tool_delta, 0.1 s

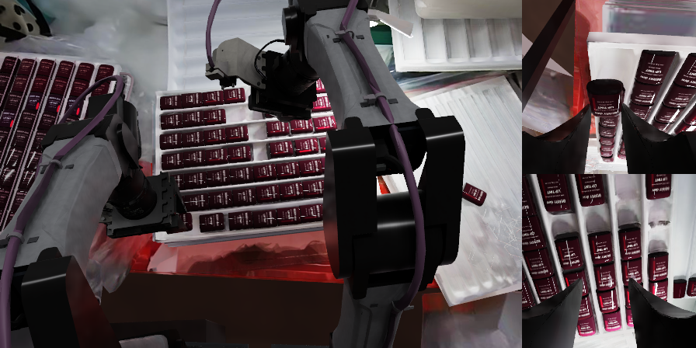R 13 606 369, -44 89 12, 1 -13 99, 44. L -158 646 185, 3 100 -8, -13 9 99, 29. Camera 800, -3 93 38, 100 4 0

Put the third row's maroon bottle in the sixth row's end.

R543542543507506494489 L504501504492501504493
